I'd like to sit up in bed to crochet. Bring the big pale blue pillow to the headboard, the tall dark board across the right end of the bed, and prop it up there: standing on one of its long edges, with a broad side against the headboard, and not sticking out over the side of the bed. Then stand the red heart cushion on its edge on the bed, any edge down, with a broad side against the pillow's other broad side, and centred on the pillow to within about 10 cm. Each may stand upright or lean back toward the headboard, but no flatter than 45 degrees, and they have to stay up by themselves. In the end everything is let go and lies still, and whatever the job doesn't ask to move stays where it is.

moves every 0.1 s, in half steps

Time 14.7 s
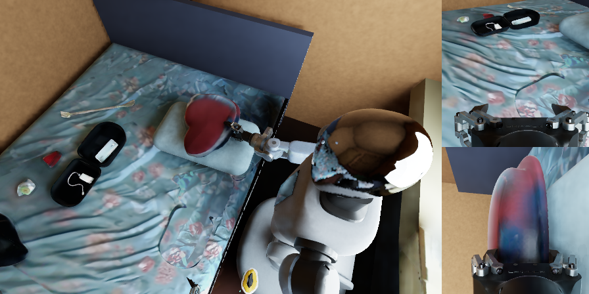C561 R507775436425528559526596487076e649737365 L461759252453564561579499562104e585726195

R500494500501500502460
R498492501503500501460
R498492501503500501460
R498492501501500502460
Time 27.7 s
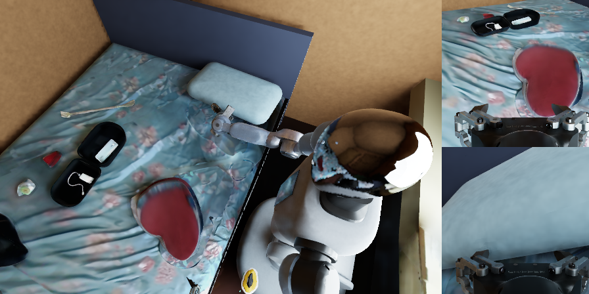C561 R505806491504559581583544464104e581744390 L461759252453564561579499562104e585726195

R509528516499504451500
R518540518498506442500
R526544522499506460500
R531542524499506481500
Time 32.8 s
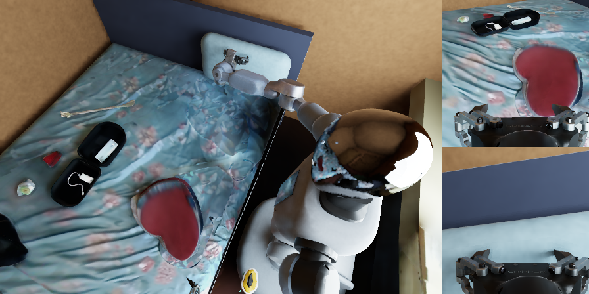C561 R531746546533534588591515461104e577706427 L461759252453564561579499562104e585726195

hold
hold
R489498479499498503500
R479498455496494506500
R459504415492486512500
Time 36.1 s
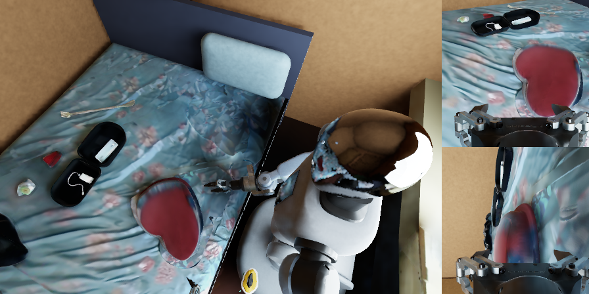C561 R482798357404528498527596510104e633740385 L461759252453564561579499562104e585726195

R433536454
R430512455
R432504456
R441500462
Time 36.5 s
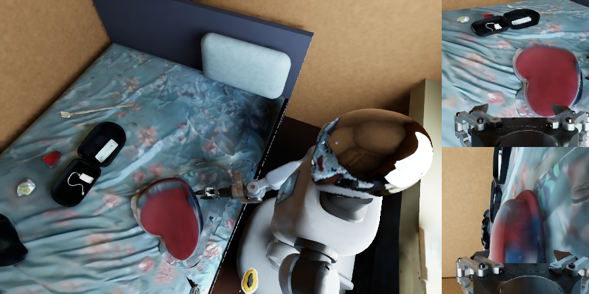C561 R469801349404528498528596510104e622747379 L461759252453564561579499562104e585726195

R451498466
R466500475
R474498478
R486498486
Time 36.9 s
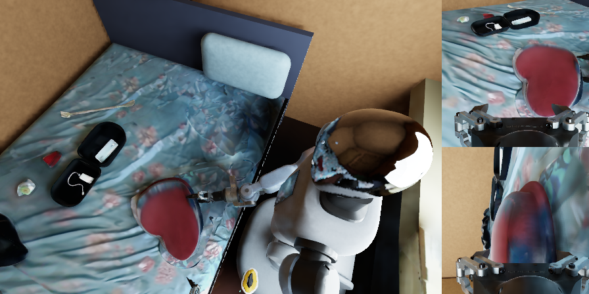C561 R463802345404528498528596510104e616750376 L461759252453564561579499562104e585726195

R494496490
R500498494
R500498494
R498498494
R498498496
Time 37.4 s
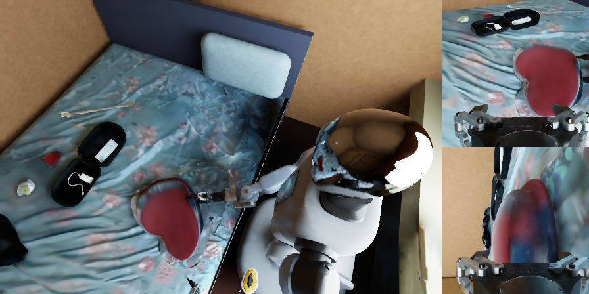C561 R462802344404528498528596510104e615750375 L461759252453564561579499562104e585726195

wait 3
R500502500
R500506500
R500510500
R499512498
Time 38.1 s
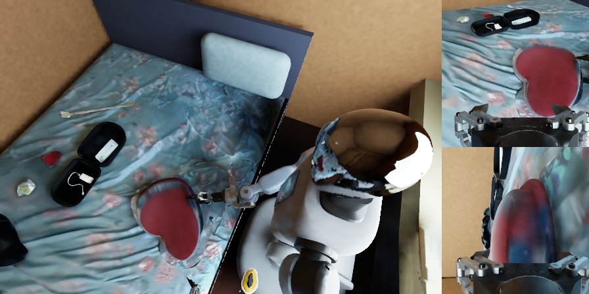C561 R462803344404528498527596510104e615751375 L461759252453564561579499562104e585726195

R499512498
R499510498
R502510499
R501510497
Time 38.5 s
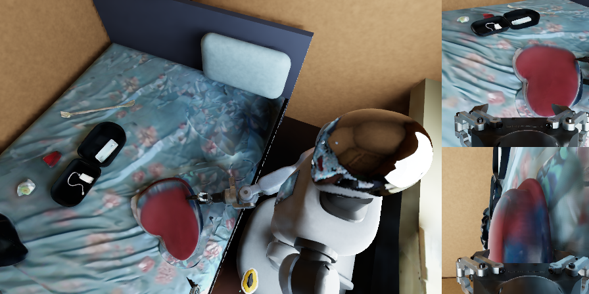C561 R462805344404528498527596510104e614751374 L461759252453564561579499562104e585726195

R501512497e493498509
R499512498e491498510
R501514502
R500500500500500500500
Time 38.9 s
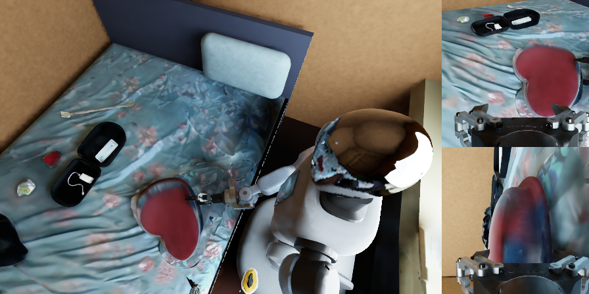C561 R461805344404526498526596510104e613751375 L461759252453564561579499562104e585726195

R500500500
hold
hold
hold
R496496502
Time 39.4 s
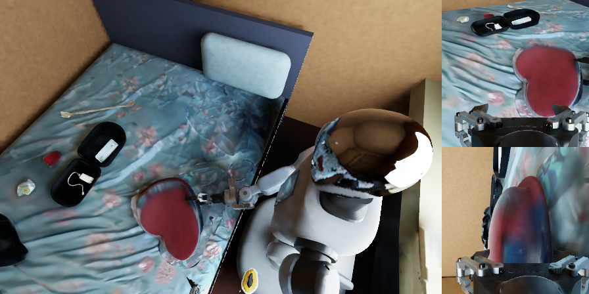C561 R461805344404527498527596510104e613751375 L461759252453564561579499562104e585726195

R494492500
R485492500
R480498499
R480500499
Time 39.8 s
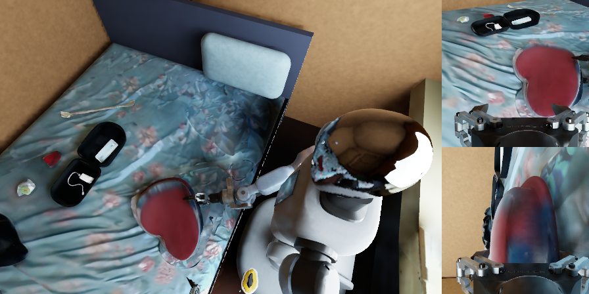C561 R459804344404527498526596510104e611751375 L461759252453564561579499562104e585726195

R487502499
R493502499500500500460
R497500497500500500460e492498508
R497498497499500503460e495498509
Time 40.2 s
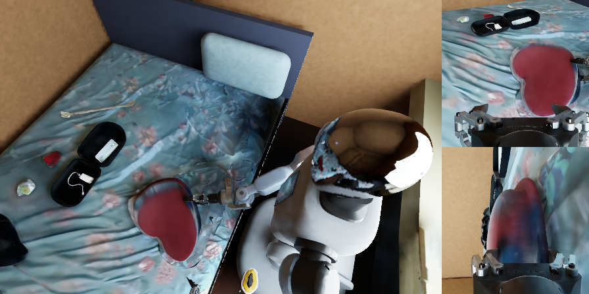C561 R457805343404527498527596510073e609751375 L461759252453564561579499562104e585726195

R497496499501498502460
R497494503501500502460
R497494503501500502460
R499496503501500502460
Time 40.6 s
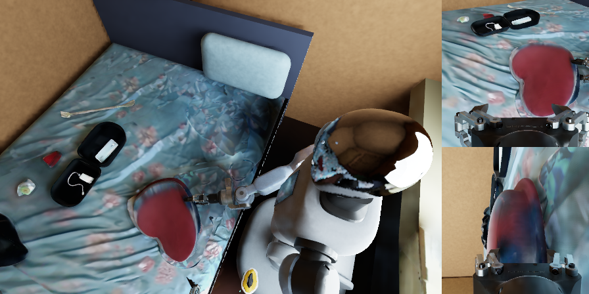C561 R457804343404527498527596510068e609751376 L461759252453564561579499562104e585726195

R498496501
hold
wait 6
R502480506510498494490
R502462510519498488490
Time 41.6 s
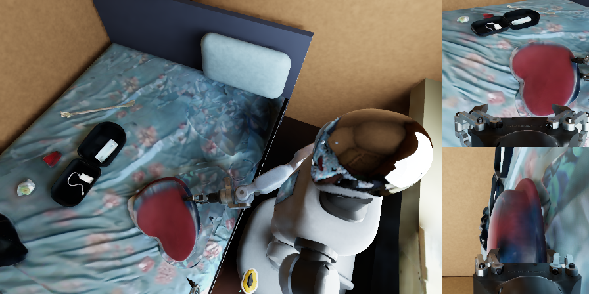C561 R457802345405530499529594515068e608750379 L461759252453564561579499562104e585726195

R503432518531496481490
R506414519540492475490
R508404531545492473490
R512404539545492473490
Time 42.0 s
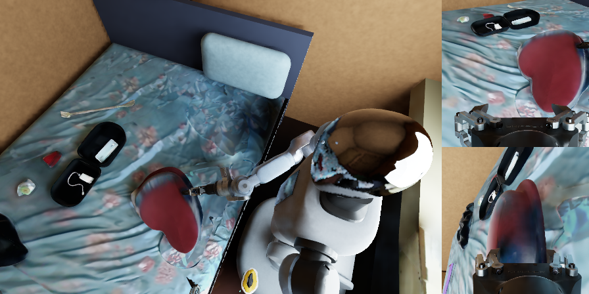C561 R459786351412547507545578544068e603745392 L461759252453564561579499562104e585726195

R519412557546492470490
R522416575550490469490
R528426590549490471490
R532432599546492475490
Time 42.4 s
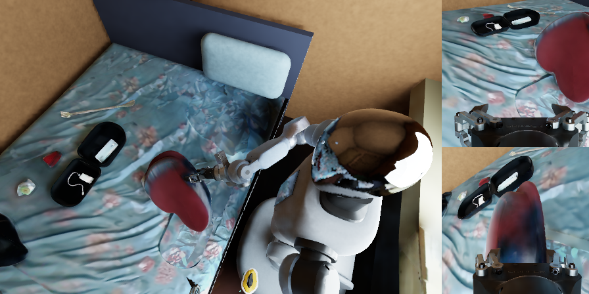C561 R464771367424561520555546569067e595736406 L461759252453564561579499562104e585726195

R540444609535492479490
R544452623526492485490
R548456634526492489490
R547454630524492490490
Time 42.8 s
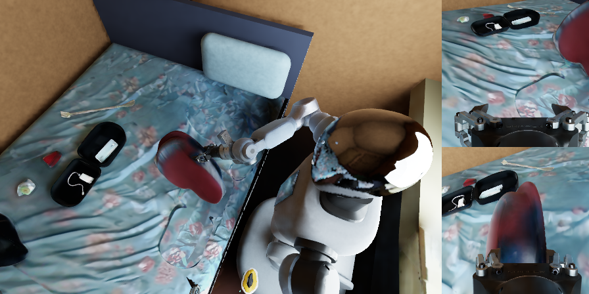C561 R474762392429565528554525580067e602721420 L461759252453564561579499562104e585726195

R551460628521492489490
R550460631522494491490
R554474636515496494490
R557490632507498497490e586366531
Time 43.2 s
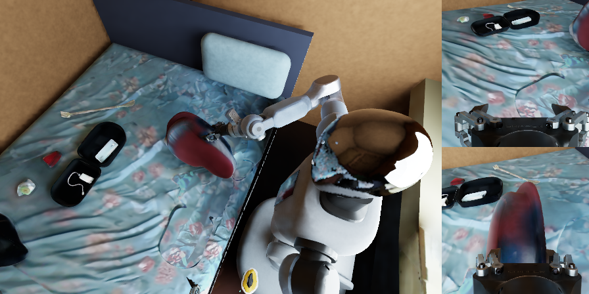C561 R482756414430565530550513586066e616701430 L461759252453564561579499562104e585726195

R561500644
R561504644501502497490
R562506645
R562502652
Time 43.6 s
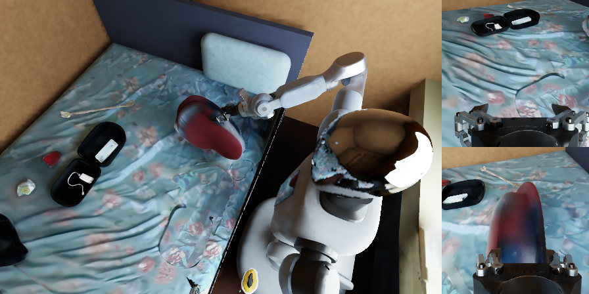C561 R495756444430565529549513586066e630672431 L461759252453564561579499562104e585726195

R564504651
R566506650502504499490
R567506652
R567506652501504497490
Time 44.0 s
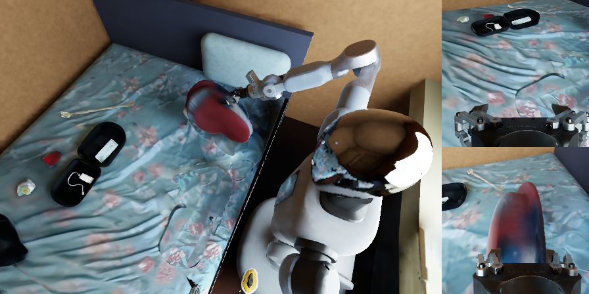C561 R506757470429565528548514587066e634659430 L461759252453564561579499562104e585726195

R568504654
R568502656502506499490
R565504648
R561506637500504500490
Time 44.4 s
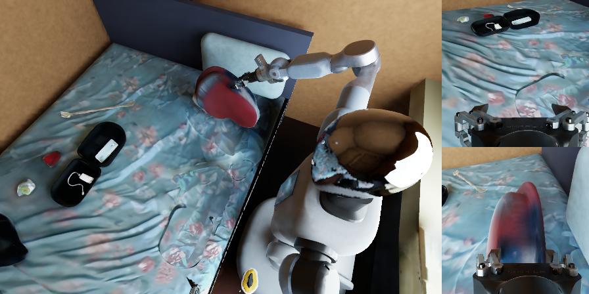C561 R518758496430566527547515587066e633661430 L461759252453564561579499562104e585726195

R546510607
R537508591501506502490
R526510567
R526512563
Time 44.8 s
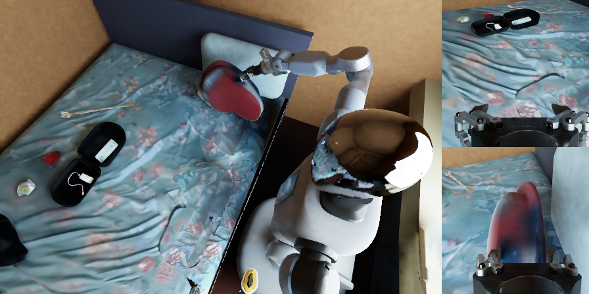C561 R524762511429565527547516587066e631669431 L461759252453564561579499562104e585726195

R524512559498504501490
R522512560
R520508554
R523510545
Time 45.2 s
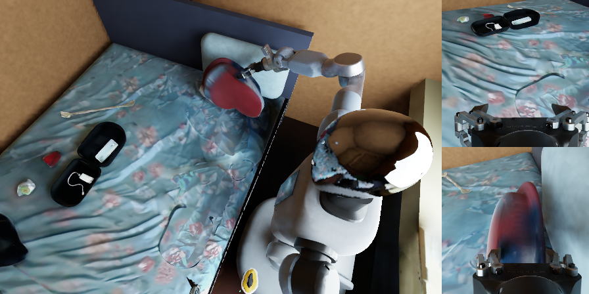C561 R527764519429565526547518586066e629677432 L461759252453564561579499562104e585726195

R518506527
R513504516
R511504511
R508504510
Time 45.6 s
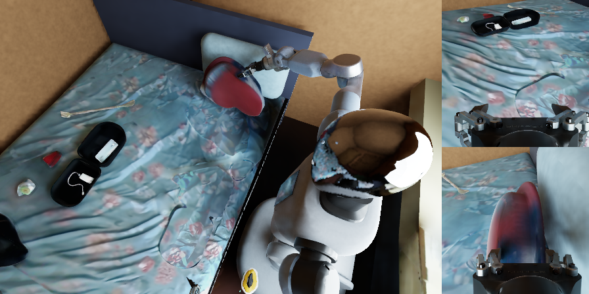C561 R528764521429565526548518586066e628678432 L461759252453564561579499562104e585726195

R508504508
R507502506
R506502504
R505502502
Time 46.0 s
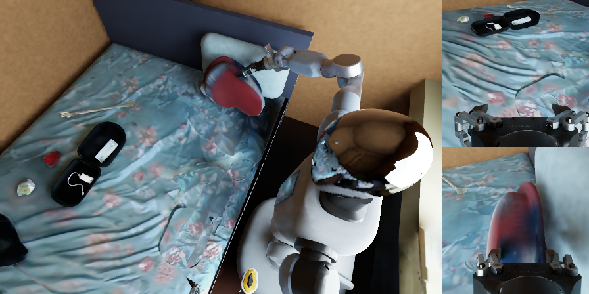C561 R528765521429565527549517586066e628678432 L461759252453564561579499562104e585726195

R503502503
hold
hold
hold
hold
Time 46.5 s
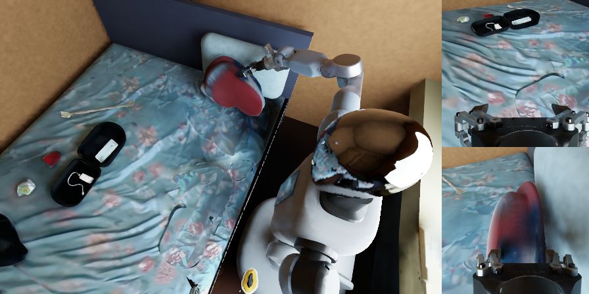C561 R528765522429565527549517586066e628678432 L461759252453564561579499562104e585726195

R499500498498500501539
R498500496498500501539
R495500493499500503533
R494500492501500502514
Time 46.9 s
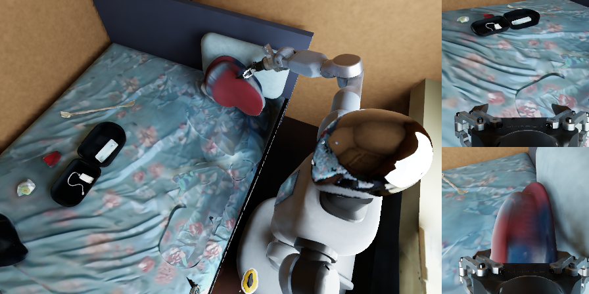C561 R527765521429565527549518586101e628678432 L461759252453564561579499562104e585726195

R503500497
R502498495
R508486492
R513476488
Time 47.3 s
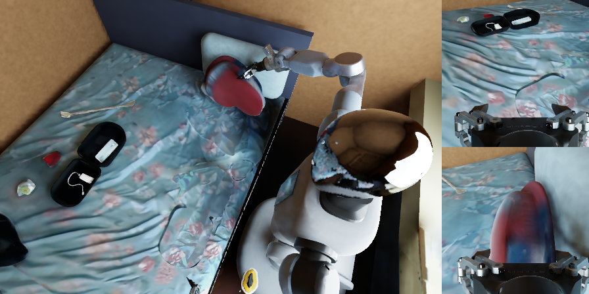C561 R529764520430565528550517585102e630674432 L461759252453564561579499562104e585726195

R520462485
R524458479
R528452478
R526454474
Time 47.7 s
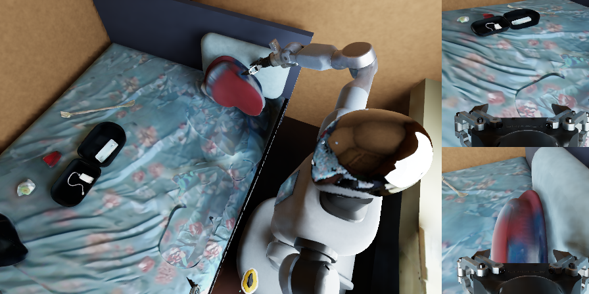C561 R535755519429565529550517585103e633663430 L461759252453564561579499562104e585726195

R530446468
R534438462
R539424454
R543418446
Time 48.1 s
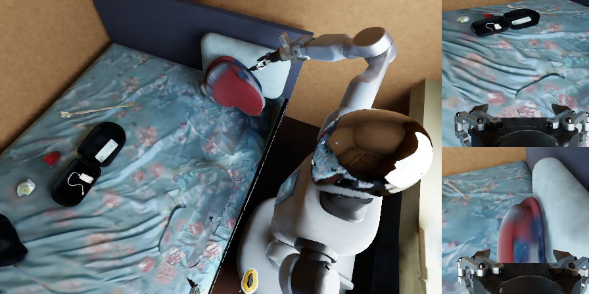C561 R545740512430565529550516585103e635642425 L461759252453564561579499562104e585726195

R532432452
R521450461
R506476474
R497490488
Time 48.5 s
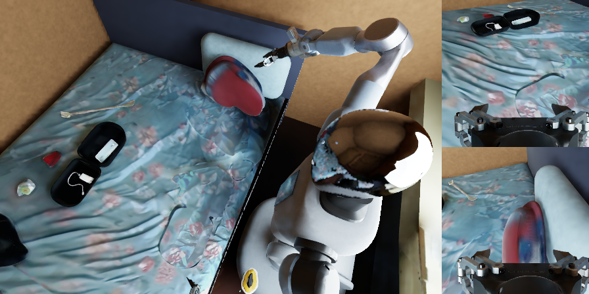C561 R549731507430565528550516585103e637631419 L461759252453564561579499562104e585726195

R494500490
R492498492
R493496494
R493496494
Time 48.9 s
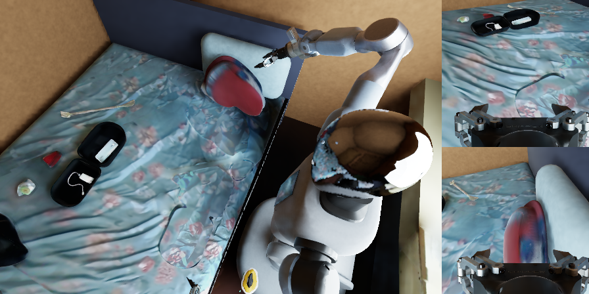C561 R549731506430565528549517585103e637631419 L461759252453564561579499562104e585726195

R494498496
hold
hold
hold
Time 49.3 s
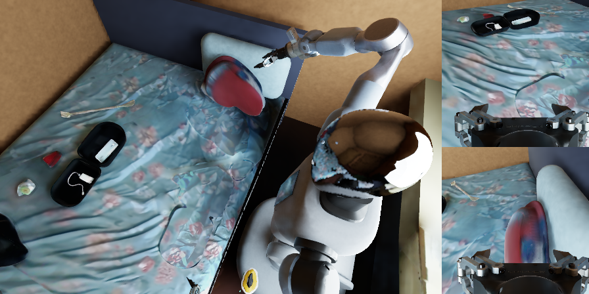C561 R549731506429565528549517585103e637631419 L461759252453564561579499562104e585726195

hold
hold
hold
hold
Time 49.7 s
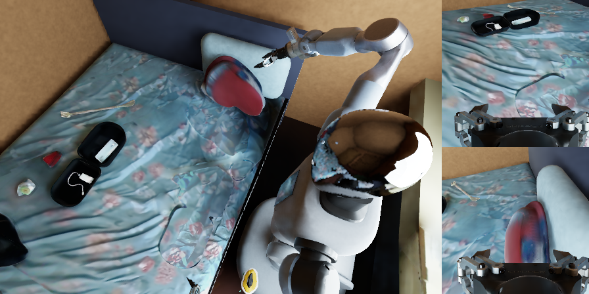C561 R549731506429565528549517585103e637631419 L461759252453564561579499562104e585726195

hold
hold
hold
hold
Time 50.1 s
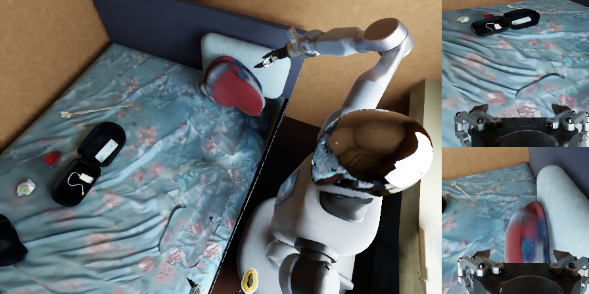C561 R549731506429565528549517585103e637631419 L461759252453564561579499562104e585726195

done
